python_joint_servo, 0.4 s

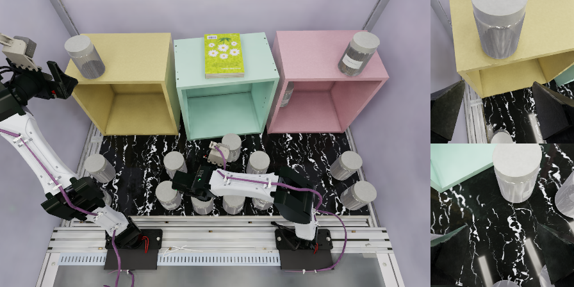R joints 72 111 85 -62 65 94, 244 7 135, 86 -26 -43, -33 -94 -10, 86. L joints 40 96 125 -58 51 22, 376 458 438, 92 -24 -30, -25 -97 2, 86. Camera -144 4 974, 49 1 -87, 0 -100 -1
right.servo_j([1.260, 1.939, 1.479, -1.084, 1.127, 1.632])
right.gripper.move(0.086)
left.servo_j([0.694, 1.672, 2.184, -1.015, 0.898, 0.379])
left.gripper.move(0.086)

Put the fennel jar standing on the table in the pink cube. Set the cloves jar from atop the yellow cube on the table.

right.servo_j([1.224, 1.948, 1.413, -1.053, 1.147, 1.548])
right.gripper.move(0.087)
left.servo_j([0.671, 1.704, 2.223, -0.993, 0.877, 0.362])
left.gripper.move(0.087)
